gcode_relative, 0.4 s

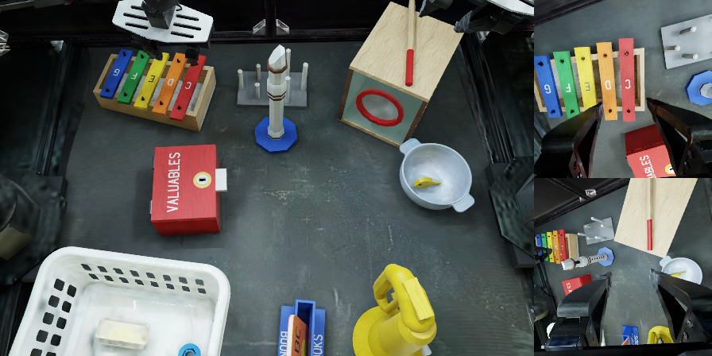R 148 -211 332, 43 24 -87, -19 -92 -35, 45. L 258 169 141, 23 -4 -97, -25 -97 -2, 52. Camera -296 21 770, 45 -1 -89, -2 -100 -1

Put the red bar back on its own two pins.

T2 G91 G1 X-2.8 Y2.7 Z15.2 A-0.2 B0.2 C0.1 S60.2
